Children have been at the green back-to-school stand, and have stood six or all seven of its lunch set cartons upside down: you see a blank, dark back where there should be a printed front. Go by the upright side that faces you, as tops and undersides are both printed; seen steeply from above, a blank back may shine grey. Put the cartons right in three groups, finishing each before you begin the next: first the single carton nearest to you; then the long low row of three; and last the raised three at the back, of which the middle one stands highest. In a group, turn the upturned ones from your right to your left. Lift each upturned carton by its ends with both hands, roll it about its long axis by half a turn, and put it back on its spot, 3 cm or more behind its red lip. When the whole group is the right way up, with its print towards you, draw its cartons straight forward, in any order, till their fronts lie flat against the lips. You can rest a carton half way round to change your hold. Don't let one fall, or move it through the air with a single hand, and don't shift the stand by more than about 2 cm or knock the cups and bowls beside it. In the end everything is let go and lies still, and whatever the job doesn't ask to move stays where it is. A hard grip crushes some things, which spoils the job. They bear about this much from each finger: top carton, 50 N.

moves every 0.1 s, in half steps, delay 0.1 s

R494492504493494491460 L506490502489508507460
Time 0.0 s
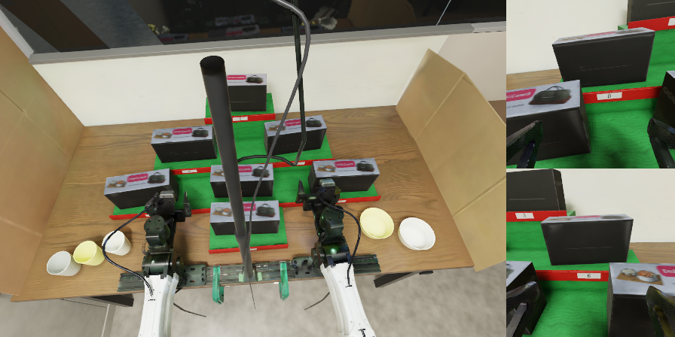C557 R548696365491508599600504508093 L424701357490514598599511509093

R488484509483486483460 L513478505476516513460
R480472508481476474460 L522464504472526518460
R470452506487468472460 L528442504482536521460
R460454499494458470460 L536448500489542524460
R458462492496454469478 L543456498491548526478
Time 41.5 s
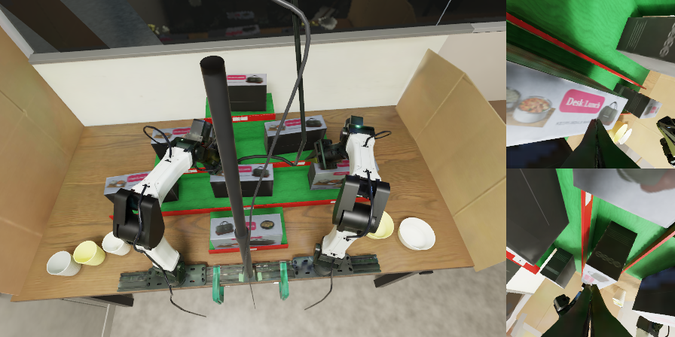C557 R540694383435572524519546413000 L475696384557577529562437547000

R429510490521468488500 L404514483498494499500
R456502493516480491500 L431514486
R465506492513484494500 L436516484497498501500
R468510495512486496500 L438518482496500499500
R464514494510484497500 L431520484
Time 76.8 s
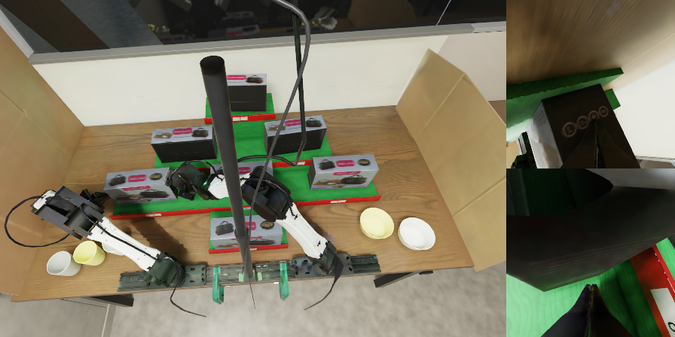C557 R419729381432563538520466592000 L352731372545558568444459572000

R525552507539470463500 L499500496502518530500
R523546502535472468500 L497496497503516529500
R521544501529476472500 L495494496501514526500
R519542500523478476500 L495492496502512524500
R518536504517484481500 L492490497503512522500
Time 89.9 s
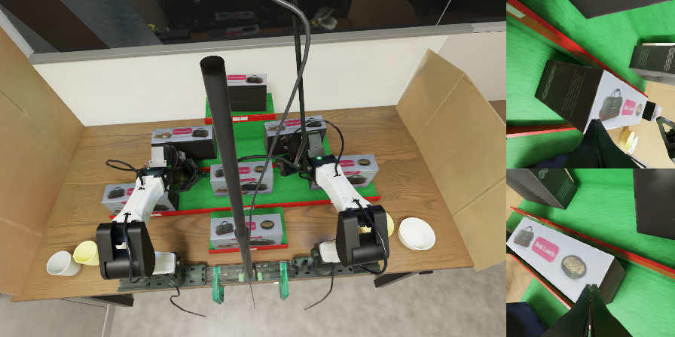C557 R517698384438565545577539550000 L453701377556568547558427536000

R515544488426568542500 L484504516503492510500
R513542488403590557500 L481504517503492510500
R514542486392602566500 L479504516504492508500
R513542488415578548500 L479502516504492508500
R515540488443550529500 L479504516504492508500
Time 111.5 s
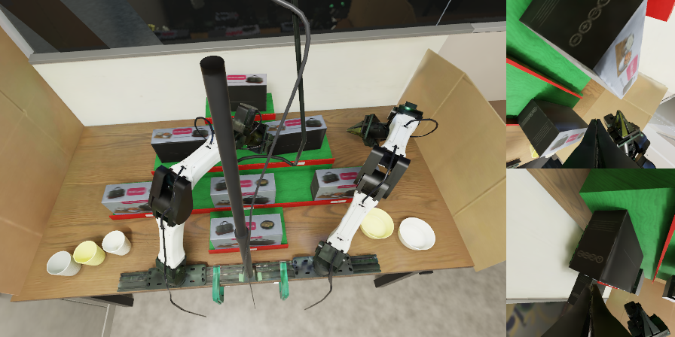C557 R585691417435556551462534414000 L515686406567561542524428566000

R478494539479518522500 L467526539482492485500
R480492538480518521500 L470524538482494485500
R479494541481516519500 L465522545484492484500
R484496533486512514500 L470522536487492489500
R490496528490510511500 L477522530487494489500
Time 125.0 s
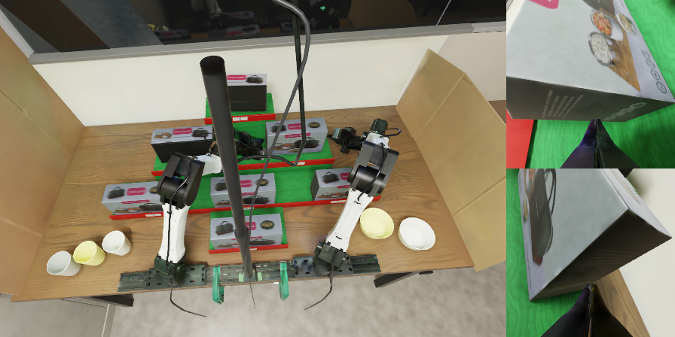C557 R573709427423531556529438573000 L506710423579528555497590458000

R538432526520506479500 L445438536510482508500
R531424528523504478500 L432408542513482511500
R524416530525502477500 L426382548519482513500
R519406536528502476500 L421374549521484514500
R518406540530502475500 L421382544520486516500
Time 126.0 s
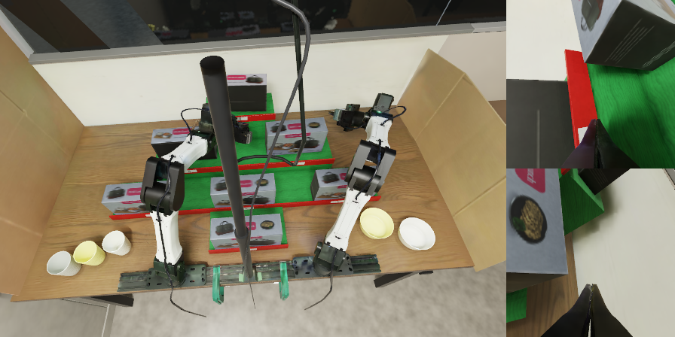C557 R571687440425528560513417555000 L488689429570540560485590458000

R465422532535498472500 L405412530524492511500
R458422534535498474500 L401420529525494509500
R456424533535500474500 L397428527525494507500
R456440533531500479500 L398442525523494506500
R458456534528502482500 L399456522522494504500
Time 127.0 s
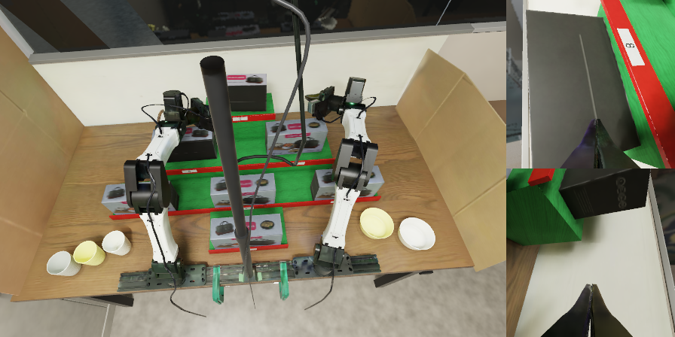C557 R547676451422522558492404525000 L459676438568528568482596479000

R454544541511502493500 L403512540515494501500
R453546537510502495500 L400506548519494500500
R455544537510504495500 L402504550519496500500
R479540529503508497500 L425510537510496501500
R483532524501506498500 L439514540509498499500
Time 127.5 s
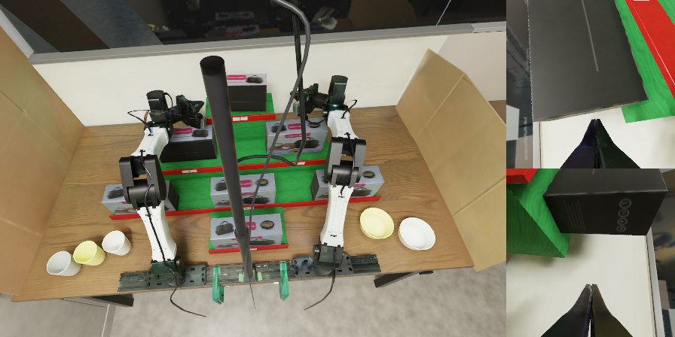C557 R532677456418515555487401509000 L445676445568519571483598490000

R488522521503506499500 L450508546513500498500
R484516522506504500500 L449510550513500498500
R491516520 L449518537505496498500
R493520519500504500500 L457518532505496498500
R498522518500506500500 L464512530507498498500
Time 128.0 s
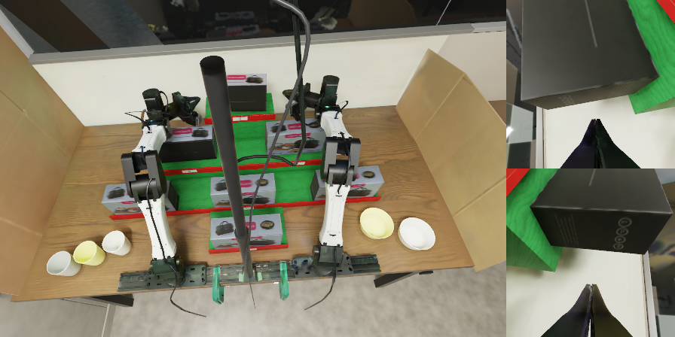C557 R526677456416512553487401503000 L443676451572512569483598501000

R495518520503504499500 L466512530507498498500
R494516517503504499500 L466518530505496498500
R496514518504504499500 L465520528503496497500
R498512518504504499500 L465520528503496497500
R498512518504504501500 L465518528503496497500
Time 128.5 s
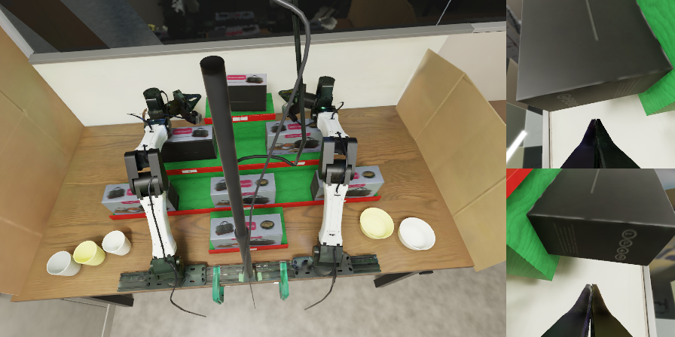C557 R523677457415511551487401499000 L444676454575506566483598511000

R500512517 L464518525499494496500
R505512517500506500500 L463518521497492497500
R511512517498508499500 L462516516495490496500
R513512517498508499500 L461514516494490498500
R515512518498508499500 L461514516494490498500
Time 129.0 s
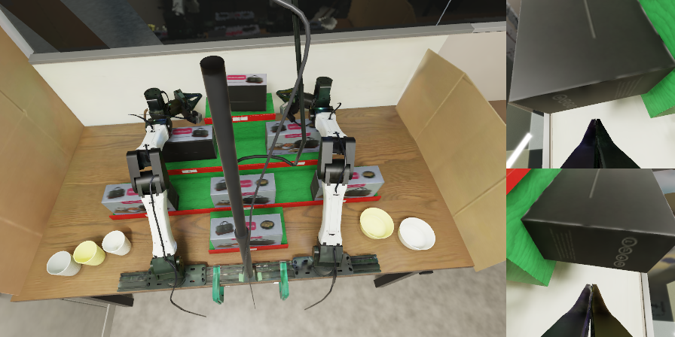C557 R521677457414509550488401497000 L444676456577504564484598513000

R515512518498508499500 L461514516494488498500
R514510515498508499500 L466518513494490498500
R514502514500508500500 L475516510494492498500
R511494510 L488508509496494499500
R508494507 L496500505
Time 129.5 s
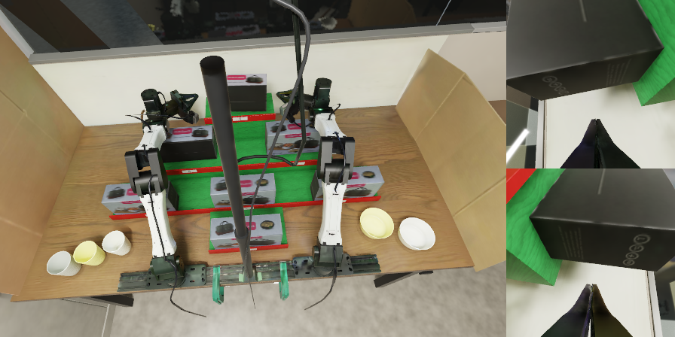C557 R521679458415510552488401499000 L439679457575505566484598510000

R505496504 L499496504
L500496500
L500496500
L503496499
L503496499
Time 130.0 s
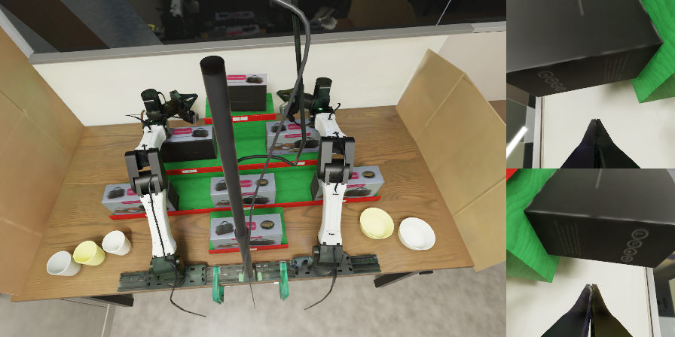C557 R522679459416510553488401499000 L439679458574505568484598510000

L503496499
hold
L503496499
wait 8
R484500497500496500500 L515496499502502501500
R469500491502494501500 L528496499502504501500
R455498488504490499500 L537494498504506501500
R448498484503488499500 L547494498504508501500
R437500480500486500500 L556494497504508501500
R434498477502484501500 L556492497504508501500
R440498477500484500500 L549494494504510501500
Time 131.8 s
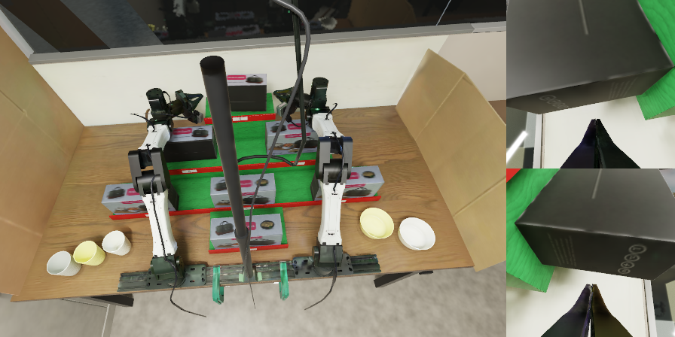C557 R517678458414509551488401496000 L446678457576505565484598510000

R449500478500486500500 L544494490504510499500
R453502477497486501500 L541494487504512499500
R453502477497486501500 L541498485502514501500
R461502480497488501500 L539500484500514500500
R466502482497488501500 L537500485500514500500
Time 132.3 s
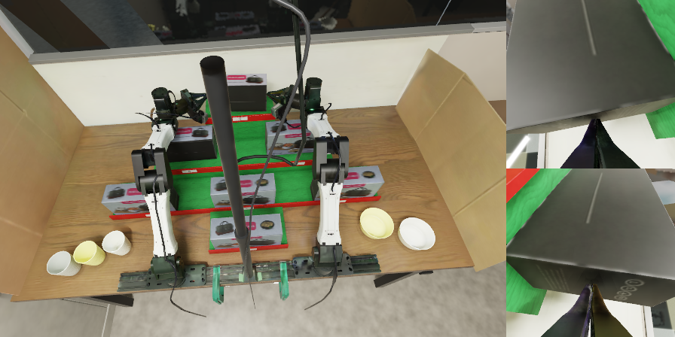C557 R512678456412508547488401495000 L450678457578504563485598512000

R466502482497488501500 L537500485500514500500
R466502482497490501500 L537500485502512501500
R466502482497490501500 L537500485502512501500
R466502482497488501500 L537500485502512501500
R447490469502482501500 L561488473504522499500
R432478459504476501500 L580476460506530500500
R427474455506474502500 L587472457507532498500
R428456451516472503500 L586452454517534500500
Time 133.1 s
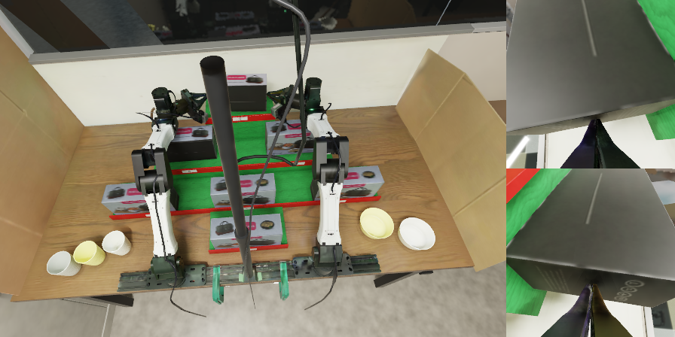C557 R511678456412508547488401496000 L450678457578504563485598512000

R431438450526468505500 L586436450524536498500
R430418452526472511500 L583420445522538491500
R429408454522476516500 L581414439516540484500
R427424455500476519500 L577434438496542482500
R425446454480476521500 L576458440479542482500
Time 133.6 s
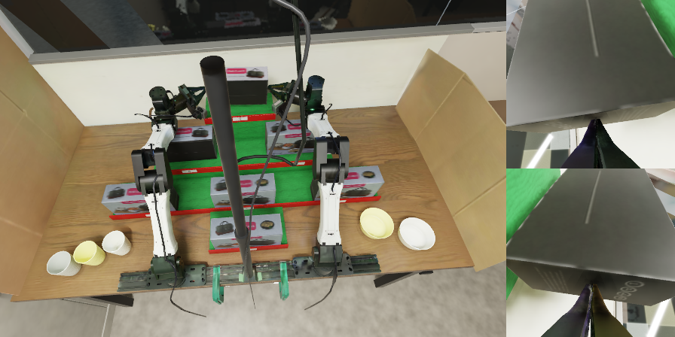C557 R512668456412497547494402482000 L451667455580491559491596527000

R425458454439474534500 L576470446441544462500
R425462454405472547500 L575470450411542445500
R425466454379468559500 L575474456386542432500
R424466452367468565500 L573476460374542426500
R422466451360466567500 L573474460368540424500
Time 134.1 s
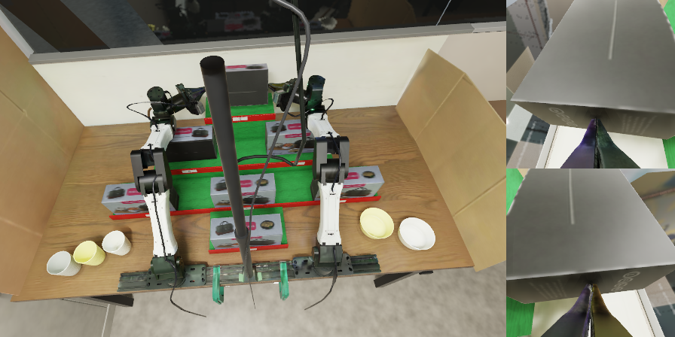C557 R512667457413495549525410536000 L451666453582491556527593476000

R422468451357466568500 L573474462364540422500
R421468449355464570500 L572474464364540422500
R421468449355464570500 L570470465365538420500
R421468449355464570500 L569468467365536420500
R421468449355464570500 L568470471363534420500
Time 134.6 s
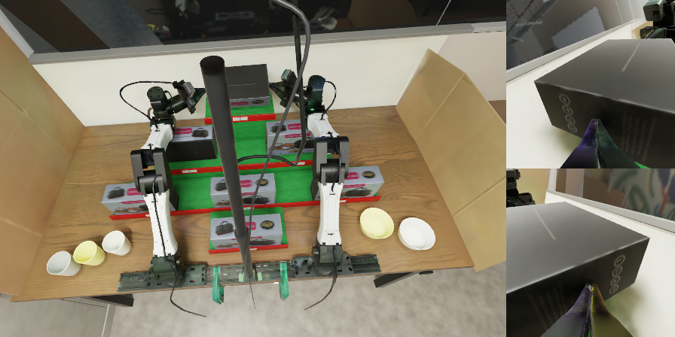C557 R512668457413495549549481585000 L452666452584492554554530421000

R422468449355464570500 L565470472364534422500
R421468447355464570500 L565470472364534422500
R419466446355462570500 L565470472364534422500
R417466445355462570500 L564474474362534422500
R417466445355462570500 L566476475362534422500
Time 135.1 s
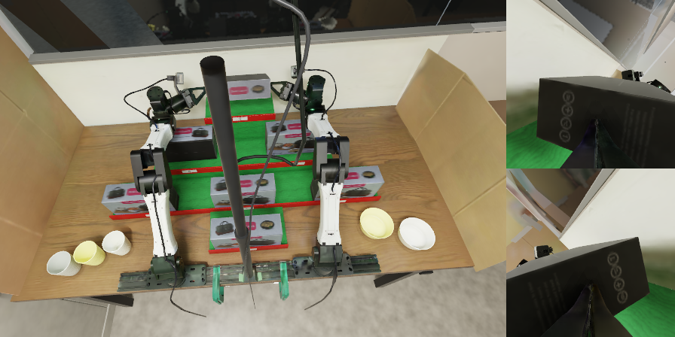C557 R512668457414496550526581552000 L452665452584492554533429438000

R417464445356462570500 L567476473362534422500
R417464445400464549500 L567478473402530442500
R417462445443466529500 L567478473442526465500
R417462445478468514500 L567480473474524484500
R418460444496470505500 L566484475489522494500
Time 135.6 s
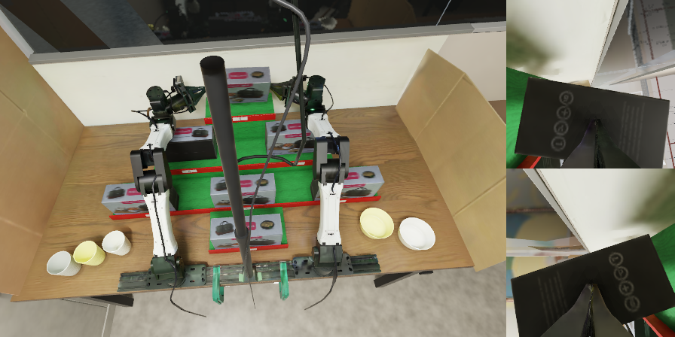C557 R512669457413497550494600495000 L452665452584492554499401487000

R418458444506470502500 L566482475499520497500
R418458444509470499500 L566482475502520501500
R418458444511470500500 L568484475504520501500
R418458444513470498500 L569482473506520502500
R418458444513470498500 L567482473506520502500
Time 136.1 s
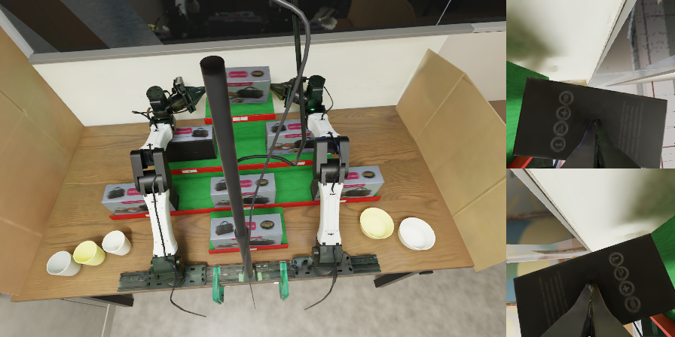C557 R512669457413497550491599489000 L452665452584492554496400492000

R418458444513470498500 L567482473506520502500
R417464452516476497500 L562480481509512505500
R418470461519480494500 L556478490513506507500
R416480468518486491500 L556494503506500508500
R413488476515490488500 L557508512499494510500
R414502472506488489500 L560514504495498509500
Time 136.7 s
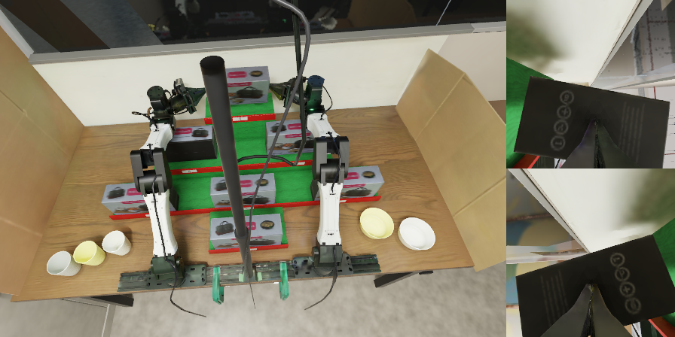C557 R511671458415500553493599489000 L451670454581498558497400501000

R416504468501484490500 L563508495499506508500
R418504463499480491500 L566504487497512508500
R418494461505478493500 L568496482502516507500
R423486460508476496500 L568490482507516505500
R425486461508476496500 L566486481509516503500
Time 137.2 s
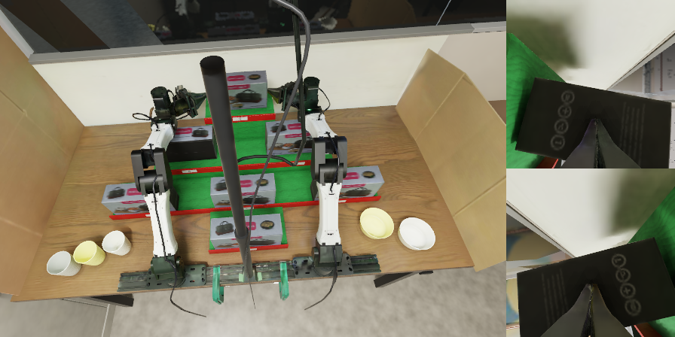C557 R511677460418507556496598481000 L450676457578506563499401511000

R425492461505476498500 L564492480505516504500
R426494463505478498500 L564498482503516503500
R428494464505478498500 L562500481501518503500
R428496464503478497500 L562502481501516503500
R430496463503478497500 L559500483503518503500
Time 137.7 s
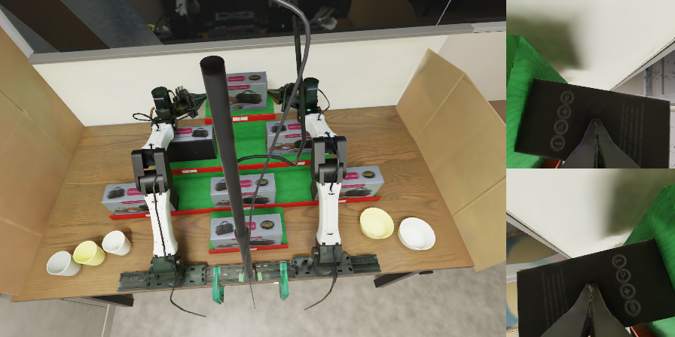C557 R511679460418509557496598479000 L450678457577508564499401514000

R430496463503476497500 L562496481506518502500
R429494460503476497500 L562496481506518502500
R429494460503476497500 L562496481506518502500
R429494460505476498500 L562496481506518502500
R429494460505476498500 L562496481506518502500
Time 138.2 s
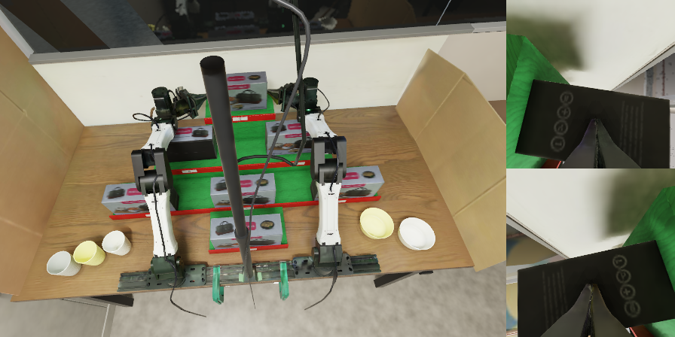C557 R511679460419510558496598478000 L450678457576508564499401514000

R429494460504474499500 L562496481506518502500
R429494460504474499500 L562496481506518502500
R429494460505474498500 L562496481506518502500
R457496472503484497500 L531498490506508502500
R486498486503494497500 L503502499503500503500
R507498498503502497500 L478504507503492503500
R532500511503510497500 L452506517502482505500
R560502523502520494500 L426508525501474504500
R583504536502528494500 L401508533501466504500
R576490514509522486500 L405496515508472513500
R571476491518514479500 L405482498514480520500
R559470466528506468500 L406476484524486530500
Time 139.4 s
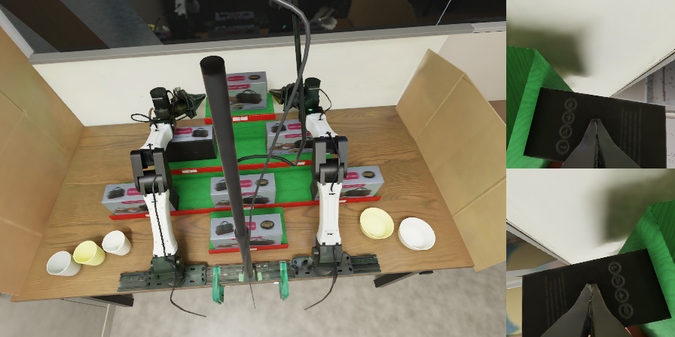C557 R514681461421512560497597477000 L446679458573510567500401515000

R550450448540502459500 L410466473529490538500
R540428440550498454500 L414460461534494542500
R530422439555494452500 L415460459539498546500
R517436445553492451500 L413470457538498547500
R507452450551492450500 L413482457537500547500
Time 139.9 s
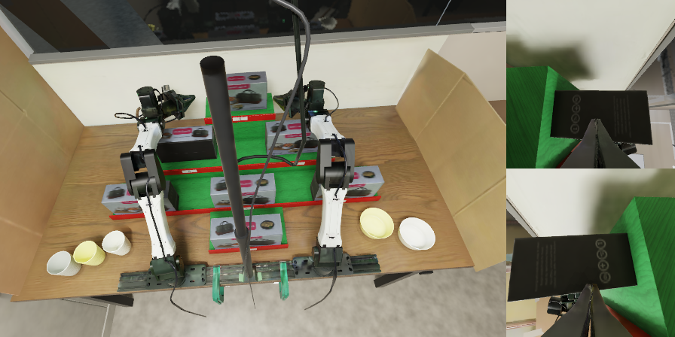C557 R517680451422521559521597493000 L435676453571515568521402500000

R499462455551492452500 L416486456537500547500
R487464459551490452500 L416484456538500547500
R477464462553488453500 L417484454538502549500
R474462465553488453500 L417484452540502550500
R473466469554488455500 L417482452542502549500
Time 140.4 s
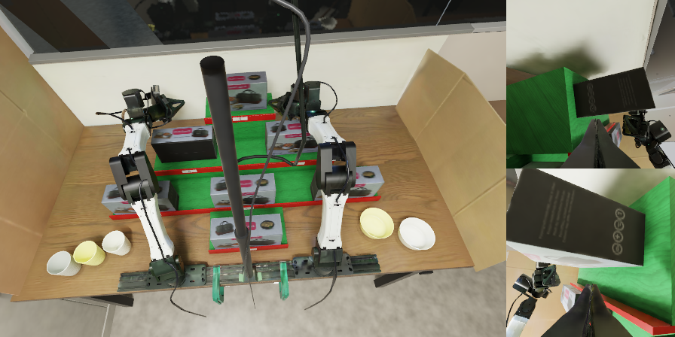C557 R511680444421528555542590515000 L427677446571521567540409486000

R470466470554488455500 L417482452542504549500
R468472470553488457500 L417482452540504548500
R468474472553488457500 L419482454542504549500
R467476473553488459500 L418476456544504549500
R467476473554488462500 L420470457544504549500
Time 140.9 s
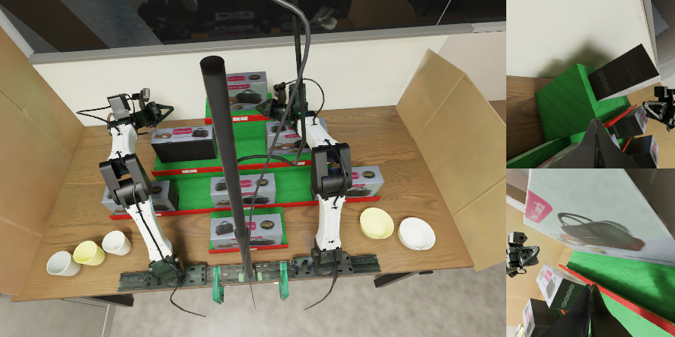C557 R497681437420533550556569546000 L416678437570526566559427467000

R467480473554488462500 L419476454544506549500
R464482475554488462500 L417482452546506550500
R463492478553488464500 L419488452546506550500
R464502481550488467500 L422496449543506547500
R471516486545488469500 L424504446541506546500
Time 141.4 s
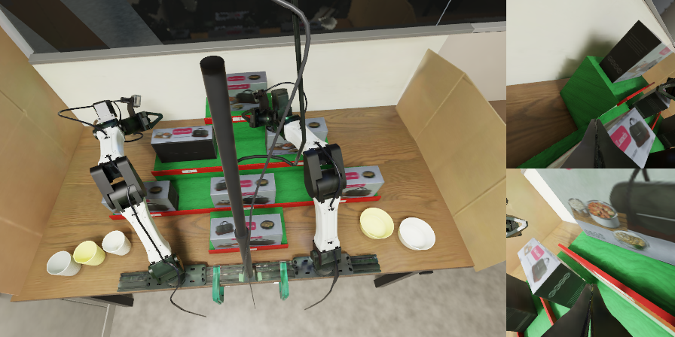C557 R484685432419536546559546566000 L407679430568529567570446452000

R474528491538490469500 L424514446539506546500
R470534489538488469500 L422518445539506546500
R462540487541486468500 L424520444541506546500
R480538495530492475500 L443512457532504535500
R485532495526492480500 L458510462530506530500
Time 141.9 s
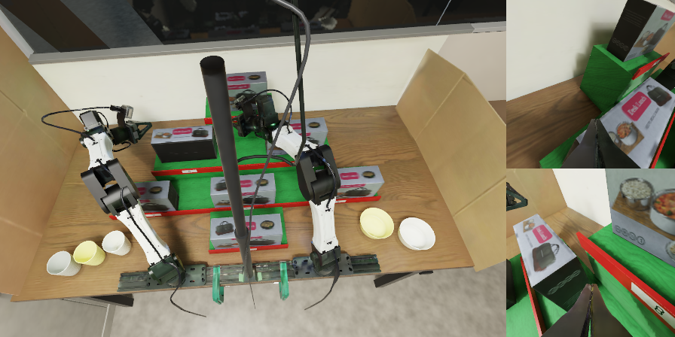C557 R471689426418538543552519583000 L396684422566530569575477439000

R487520495525494483500 L470508464527508525500
R484514490524492485500 L470510464526506522500
R491514495517496487500 L466506469521502518500
R499516497515498488500 L469504472518500515500
R503514503514500490500 L473502474518500515500
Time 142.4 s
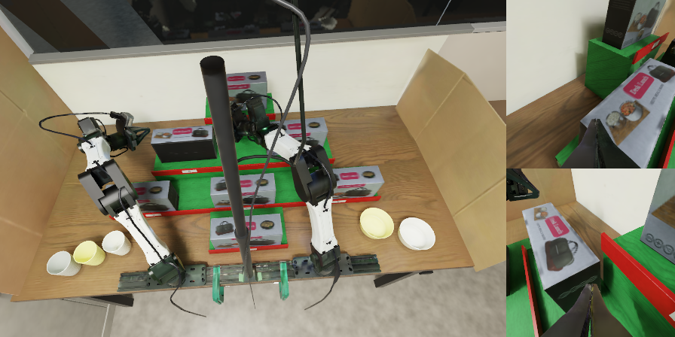C557 R465689422416537540546508589000 L395687419568528568573491432000

R501514503513500492500 L475506474515500512500
R502516501512500491500 L473502474515500512500
R504518501510500491500 L473500475513498511500
R505518504510500491500 L473504475512498508500
R505518504510500491500 L473506475510498508500
